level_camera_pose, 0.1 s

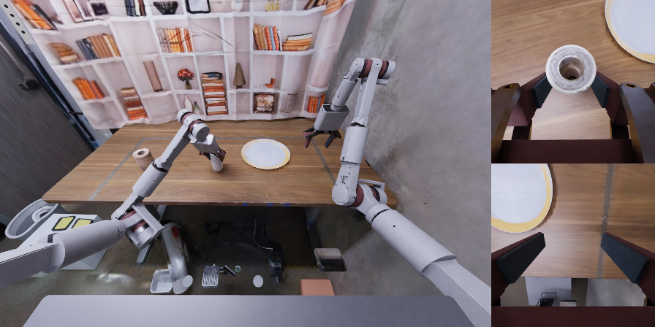R 298 417 577, -1 98 21, 100 1 1, 78. L -137 497 596, 11 88 46, 97 0 -23, 51. Base. Head 0 42. Camera 568, 0 66 75, 100 0 0
R574604394499598521600501501078 L466624399511588546597500477051 B500500500 E500500

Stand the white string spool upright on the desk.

L466624399512588547597499477009 E500499
